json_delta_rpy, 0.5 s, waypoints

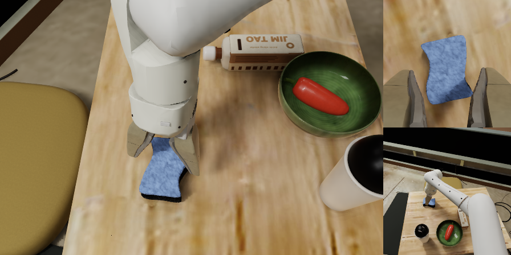R 716 113 68, 7 25 -97, 96 -27 0, 92. Camera 661 308 559, 2 -47 -88, -100 -6 0

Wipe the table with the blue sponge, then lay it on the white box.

{"arm": {"position": {"x": -0.4, "y": -0.3, "z": -39.6}, "rotation": {"roll": 0.0, "pitch": 0.1, "yaw": 0.0}}}
